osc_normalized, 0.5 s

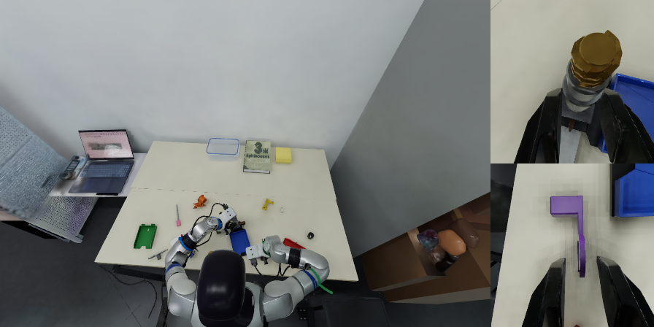R 192 -111 30, -4 22 -97, 97 25 1, 21. L 334 18 75, 39 -58 -72, -84 -55 -1, 24. Camera -48 -63 1021, 62 3 -79, 2 -100 -2

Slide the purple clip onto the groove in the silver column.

[-0.001, 0.018, -0.075, 0.000, 0.000, 0.000, 0.52, -0.002, -0.001, 0.000, 0.000, 0.000, 0.000, 1.00]
